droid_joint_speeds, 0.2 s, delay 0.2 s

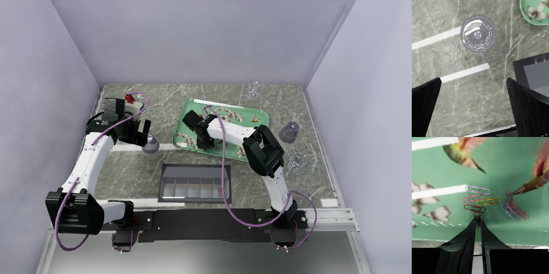R joints 46 123 94 -48 19 50, 325 -10 22, 37 -7 -92, -11 -99 4, 6. L joints -4 71 63 -48 8 12, 290 276 168, 54 -16 -83, -29 -96 -1, 86. Camera -178 6 948, 52 -1 -86, -1 -100 1

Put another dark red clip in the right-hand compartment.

[0.01, 0.02, 0.04, -0.05, 0.01, 0.02, 0.99, 0.00, 0.00, 0.00, 0.00, 0.00, 0.00, 0.00]
